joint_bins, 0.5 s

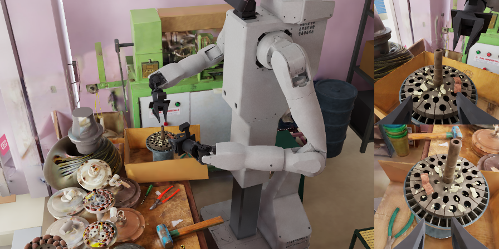R joints 9 -47 12 113 -11 -13 64, 411 -168 234, 9 83 -55, 100 -8 4, 28. L joints -14 25 -16 -114 13 9 46, 413 16 251, 35 -93 -15, -94 -35 2, 48. Camera 891 1496 1391, -28 -78 -56, -94 34 0

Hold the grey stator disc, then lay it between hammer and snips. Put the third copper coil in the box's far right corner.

83 130 164 107 135 150 180 80 127 128 127 127 128 129 127 139
